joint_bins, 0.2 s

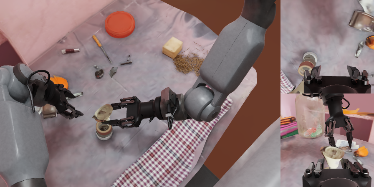R joints 13 53 -112 106 68 34 38, 440 15 130, 65 65 -39, 71 -71 0, 44. L joints 14 -72 14 -58 -155 -5 -85, 542 54 102, -11 -39 -92, 97 -26 0, 72. Camera 116 171 968, 33 -31 -89, -69 -73 0

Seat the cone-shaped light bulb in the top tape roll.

119 127 137 124 120 128 129 0 128 128 128 128 128 128 128 206
